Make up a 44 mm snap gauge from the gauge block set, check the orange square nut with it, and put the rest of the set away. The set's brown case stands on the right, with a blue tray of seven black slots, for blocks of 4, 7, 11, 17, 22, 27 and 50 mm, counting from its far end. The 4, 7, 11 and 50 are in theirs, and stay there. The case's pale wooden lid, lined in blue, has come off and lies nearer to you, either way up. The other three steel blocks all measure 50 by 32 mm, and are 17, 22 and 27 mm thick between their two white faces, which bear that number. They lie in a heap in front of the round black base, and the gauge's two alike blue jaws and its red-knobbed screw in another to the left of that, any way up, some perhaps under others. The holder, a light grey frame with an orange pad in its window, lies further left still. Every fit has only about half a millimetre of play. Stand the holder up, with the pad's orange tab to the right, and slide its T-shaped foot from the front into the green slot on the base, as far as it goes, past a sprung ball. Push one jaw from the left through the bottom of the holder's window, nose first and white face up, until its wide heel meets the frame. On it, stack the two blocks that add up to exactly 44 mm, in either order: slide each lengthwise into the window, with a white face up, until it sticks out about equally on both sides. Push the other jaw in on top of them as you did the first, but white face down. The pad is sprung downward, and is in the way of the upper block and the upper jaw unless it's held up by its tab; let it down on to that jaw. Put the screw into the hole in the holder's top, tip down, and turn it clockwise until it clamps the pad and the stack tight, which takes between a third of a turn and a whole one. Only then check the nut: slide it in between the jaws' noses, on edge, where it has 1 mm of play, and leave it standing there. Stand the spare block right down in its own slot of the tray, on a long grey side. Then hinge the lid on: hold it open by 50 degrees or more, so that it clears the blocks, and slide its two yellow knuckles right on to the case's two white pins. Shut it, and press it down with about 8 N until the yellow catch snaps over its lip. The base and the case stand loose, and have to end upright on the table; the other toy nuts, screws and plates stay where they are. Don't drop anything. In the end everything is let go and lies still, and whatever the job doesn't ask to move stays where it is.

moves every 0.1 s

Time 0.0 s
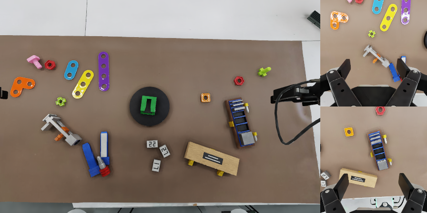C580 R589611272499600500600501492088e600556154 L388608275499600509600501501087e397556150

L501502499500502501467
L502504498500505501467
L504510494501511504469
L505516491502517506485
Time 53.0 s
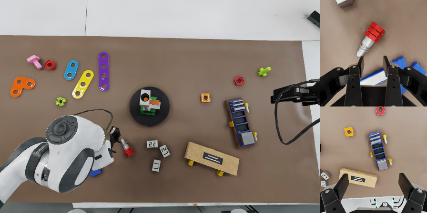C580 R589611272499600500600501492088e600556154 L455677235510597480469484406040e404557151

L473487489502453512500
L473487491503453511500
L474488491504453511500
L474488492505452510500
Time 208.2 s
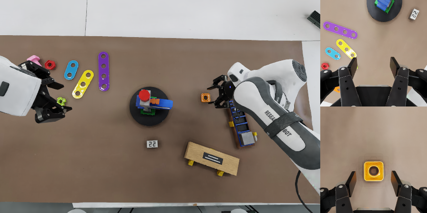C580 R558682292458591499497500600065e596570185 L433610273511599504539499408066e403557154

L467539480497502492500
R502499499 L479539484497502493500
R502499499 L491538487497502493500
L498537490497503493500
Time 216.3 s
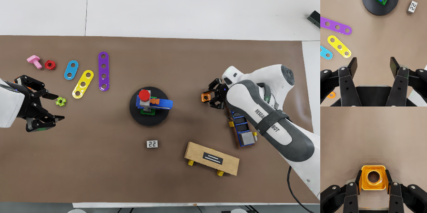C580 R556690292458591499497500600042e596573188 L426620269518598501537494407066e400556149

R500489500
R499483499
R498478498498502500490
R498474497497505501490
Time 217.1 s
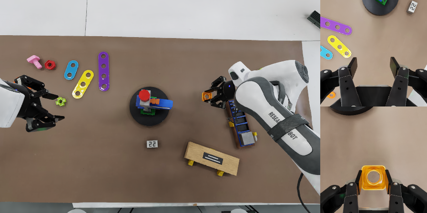C580 R553677290453588499514509599042e596569183 L426620269518598501537494407066e400556149

R483492486481535507490
R481495485479537507490
R479496484477539508490
R479496484477539508490
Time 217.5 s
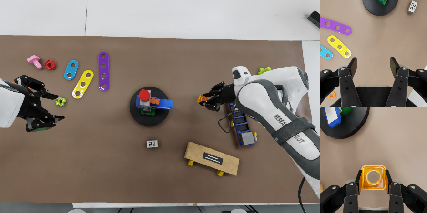C580 R548675286444583499546532583042e596567180 L426620269518598501537494407066e400556149

R480495485476539508490
R481495486475539508490
R480495486474538508490
R480495487474538508490
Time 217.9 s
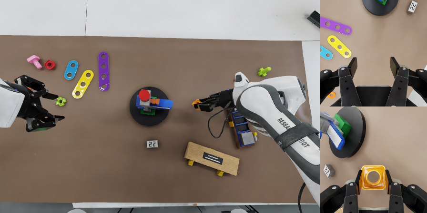C580 R541673281436577500567556549042e596565177 L426620269518598501537494407066e400556149

R480496487473537508490
R480496487472536508490
R480495487471535509490
R480495487470534509490
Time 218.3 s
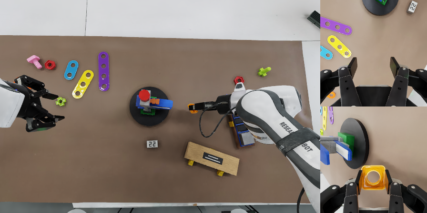C580 R536672276429570502570571505042e595563174 L426620269518598501537494407066e400556149

R479495487469533509490
R479495487468533509490
R478494486467532510490
R478493486467531510490
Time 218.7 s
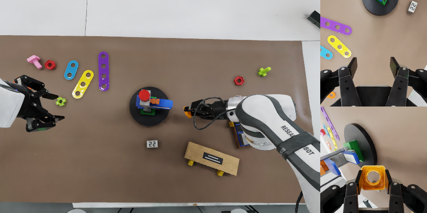C580 R530671272423563504557572460042e595562172 L426620269518598501537494407066e400556149

R478493485466529511490
R478493485465528511490
R478493485464527511490
R478493485463526512490
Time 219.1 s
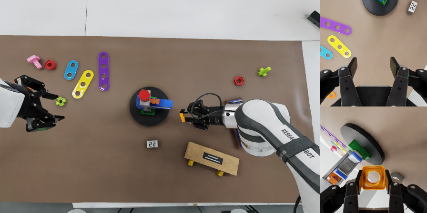C580 R524669268417556506532556423042e594561170 L426620269518598501537494407066e400556149

R478492486463525512490
R478492486463524512490
R477493489465522511490
R476494493467520510490
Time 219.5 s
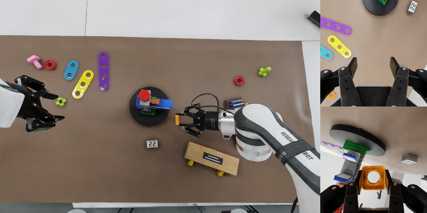C580 R518668264412547508505526404042e594561169 L426620269518598501537494407066e400556149

R476496498473516509490
R477498503477513507490
R480500509484509505490
R481503513488506504490
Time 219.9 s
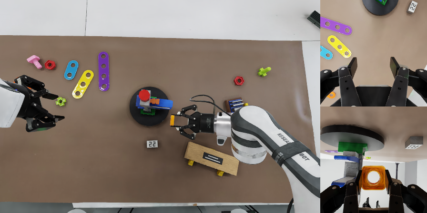C580 R513666263410543510492505400042e593561169 L426620269518598501537494407066e400556149

R484505516493503502490
R485507518495502501490
R487508517497501501490
R488508515497501501490
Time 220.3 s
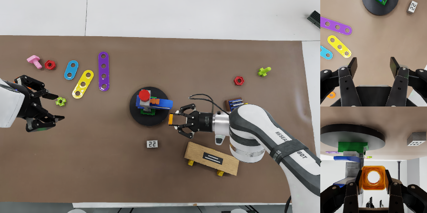C580 R511666264410542510490502401042e592561170 L426620269518598501537494407066e400556149

R489507513
R490506512
R490505512
R490505512
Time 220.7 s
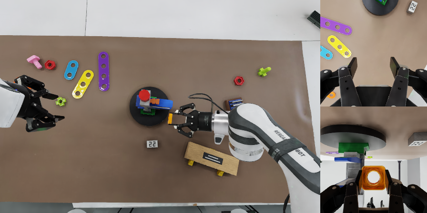C580 R511667265410542510490501401042e592562171 L426620269518598501537494407066e400556149

R491505511
R494506508
R498504505
R501502503
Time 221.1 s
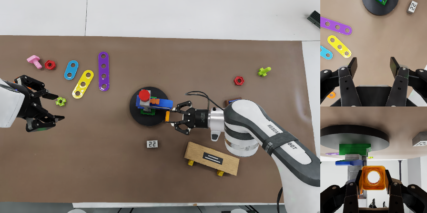C580 R508669267410542509490499401042e591564174 L426620269518598501537494407066e400556149

R502499501
R503497499
R503497498
R502497498
R502497498
R502497497
R502497497
R502497497
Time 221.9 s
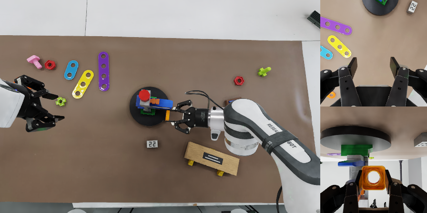C580 R508669268410542510489500401042e591564175 L426620269518598501537494407066e400556148

R501498497
R501499496
R501500496
R501501496
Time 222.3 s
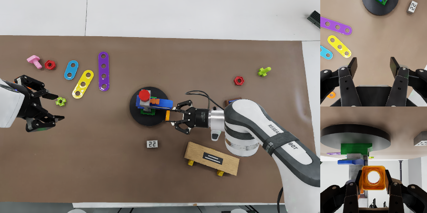C580 R508668267410542510489500401042e591564174 L426620269518598501537494407066e400556148

R501501498
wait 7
R500500503
R500500505
R500500507
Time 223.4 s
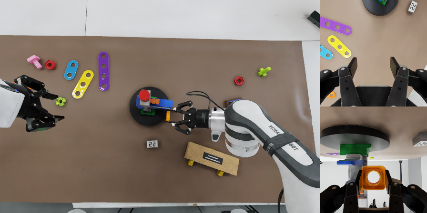C580 R509668267410542510489500401042e591564174 L426620269518598501537494407066e400556148

R499500509
R499500509
R498500508
R498501507
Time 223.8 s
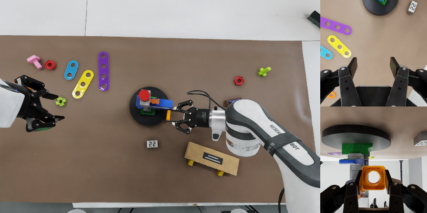C580 R509668268410542510489500401042e591564174 L426620269518598501537494407066e400556148

R498502506
R498502506
R498502505
R498504504
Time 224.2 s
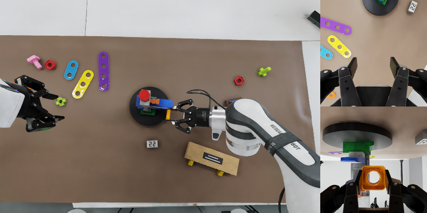C580 R509667269410542511488500401042e591564174 L426620269518598501537494407066e400556148

R499505503
R499506502
R500505501
R500503500
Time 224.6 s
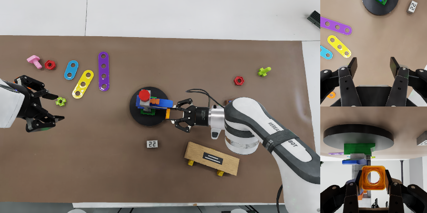C580 R509668269410542510488500401042e591564175 L426620269518598501537494407066e400556148

hold
hold
R501498499
R501498499
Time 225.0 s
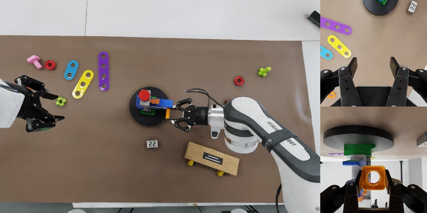C580 R508669270410542510489500401042e591565176 L426620269518598501537494407066e400556148

R501498498
R501498498
R501498498
R501498498
R501498498
R501498498
R501498498
R501498498
R501498498
R501498498
R501498501
R501498503
R501498503
R500498503
R500498503
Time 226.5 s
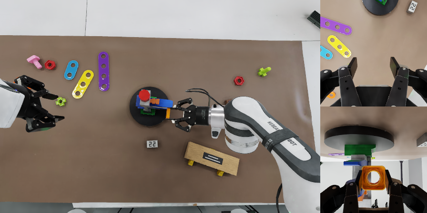C580 R509669270410542510489500401042e591565176 L426620269518598501537494407066e400556148

R499498503
R499499502
hold
hold
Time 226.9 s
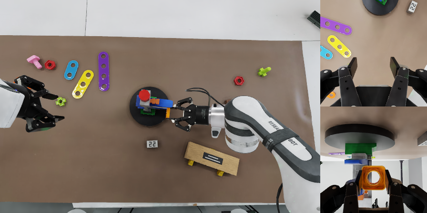C580 R509668270410542510489500401042e591565176 L426620269518598501537494407066e400556148

hold
R500501502
R501501504
R501501508
R501502511
R500503514
R499503519
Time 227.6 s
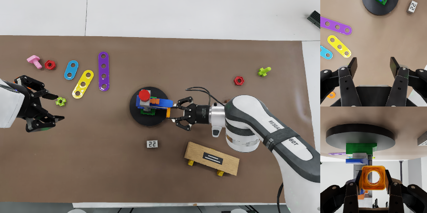C580 R509668271410543509490500400042e591565176 L426620269518598501537494407066e400556148

R499503523
R499502527
R498501528
R498501526
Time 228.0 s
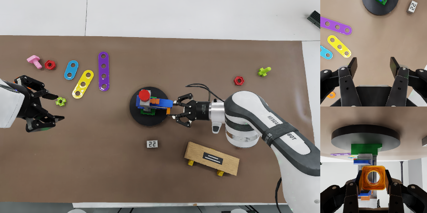C580 R509668275410543509490500401042e591566178 L426620269518598501537494407066e400556148

R497501519
R497501514
R497501510
R498501508
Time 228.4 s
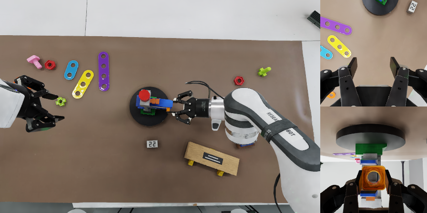C580 R509668277410543509490500401042e591567180 L426620269518598501537494407066e400556148

R498501508
R498501507
R498501505
R499501503
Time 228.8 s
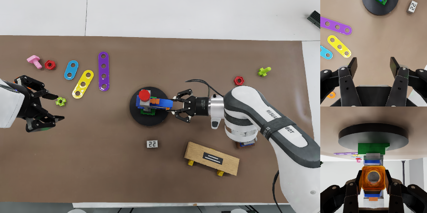C580 R509668279410542510489500401042e590568181 L426620269518598501537494407066e400556148

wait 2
R500501498
R500501498
R500501498
R500501498
R500501498
R500501498
R500501498
R500501498
R500501498
R500501498
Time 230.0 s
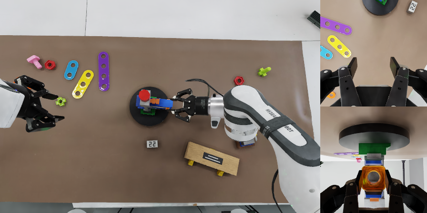C580 R509668279410542509489500401042e590568182 L426620269518598501537494407066e400556148

hold
hold
hold
R500499499500500500528 L504502499500498500506
R500500500500500500528 L507505497499497500506
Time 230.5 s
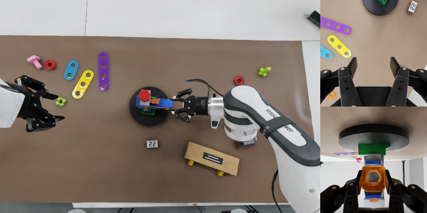C580 R509668279410542509489500401044e590568182 L426620268518598501538494408069e400556148

R501500500500500500528 L516512492499492501505
R501499500500500500523 L523518488498489501500
R503498500500500500511 L534528482497483502500
R505496501 L541534477497479503500
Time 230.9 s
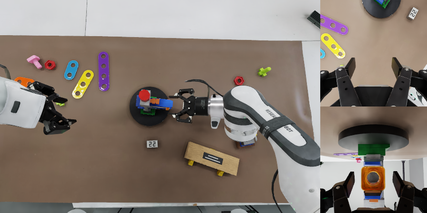C580 R509669279410542509489499401070e590568182 L434626266517599500549492413072e401556147

R511494500 L550541472497475504500
R517491499 L554545468496472505500
R527485498500500499500 L555547466496470506500
R536480495500499497500 L554548467497470507500
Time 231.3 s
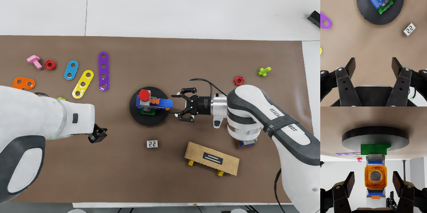C580 R512668280410542510489499401070e592568181 L452640257513599500573490432072e404556144

R549473492500498492500 L553547468498470507500
R557467490499498487500 L553547470498469506500
R567460489498498481500 L550545473498471506500
R572455488497498476500 L548544477498473505500
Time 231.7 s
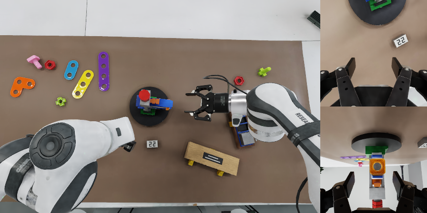C580 R529661280416553507490499400070e595563174 L468653246508600501591493459072e407556144

R574454487497498473500 L542539484498477504500
R573455488497499471500 L537535490498481504500
R564461490497499473500 L528526496498486503500
R555467494498499476500 L521520500499490502500
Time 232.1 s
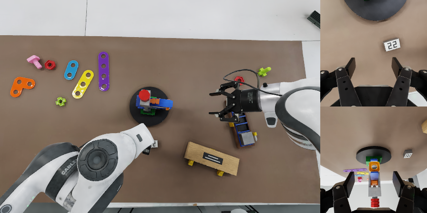C580 R549648277433574504492498400070e599558162 L478662239505600500597495477072e409556146

R541477498499499482500 L514512504499494502500
R531485501499499487500 L509507506500497501500
R520493502499500492500 L506504507
R513496502499500494500 L506504508
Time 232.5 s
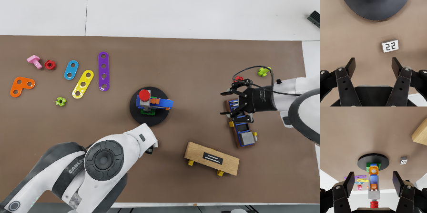C580 R556644276441581503492498400070e600557159 L479663239505600500598495481072e410557148

R510497502500500496500 L506504507
R508497502500500496500 L506504507
R508497502500500496500 L506504506
R508497502500500496500 L505502506
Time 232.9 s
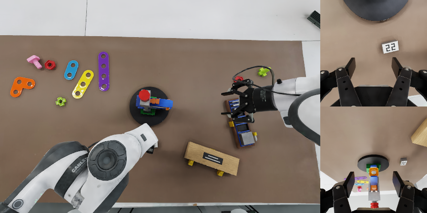C580 R557644276443582503492497400070e600557159 L480664240504600501598496481072e410557149

R506496502 L504501505
R504497501 L502499504
R503498500 L500499502
L499498500
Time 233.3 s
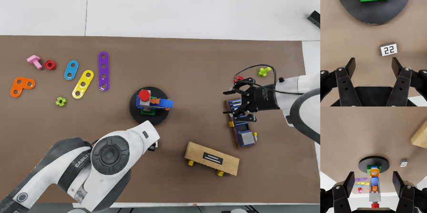C580 R559643277445583503492498400070e600557159 L481665241504600500598496481072e411557151

L498498498
L498498497
L498499497
L498499497
L498499497
L498498498
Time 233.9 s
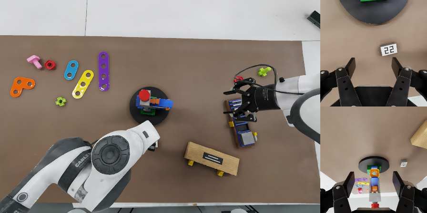C580 R559643277445583503492498400070e600557159 L481665241504600500598496481072e411557151

L498498498
L498498499
L499498499
L499498499
L499498499
L499498499
L499498499
hold
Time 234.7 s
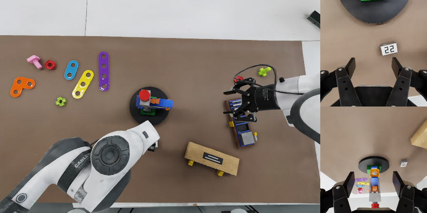C580 R559643277445583503492498400070e600557159 L481664241504600500598496481072e411557151

hold
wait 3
L502504498500499501500
L505506496499497501500
L513513492499493501500
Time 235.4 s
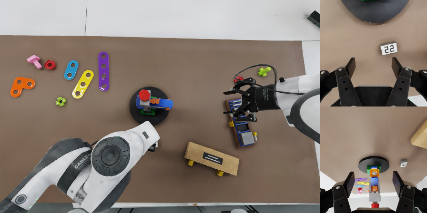C580 R559643277445583503492498400070e600557159 L481664240503600500599497483072e411557151

L520519489499491502500
L526529487499488502500
L531538487499487502500
L532543491499488501500
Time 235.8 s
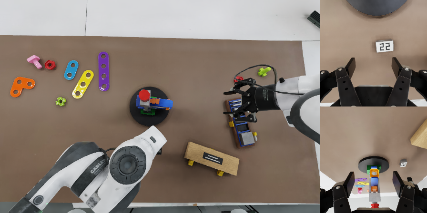C580 R559643276445583503492498400070e600557159 L486669235500600500600500496072e413558152

L531546493499489500500
L524541497499492500500
L518536501500495499500
L513526503
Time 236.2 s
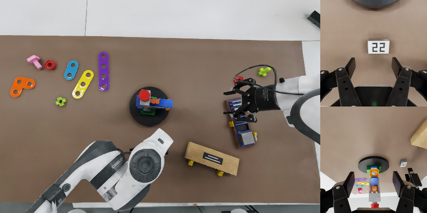C580 R559643276445583503492498400070e600557159 L491679233498600499600502504072e416560158

L510520504
L508514504
L507511503
L507510503
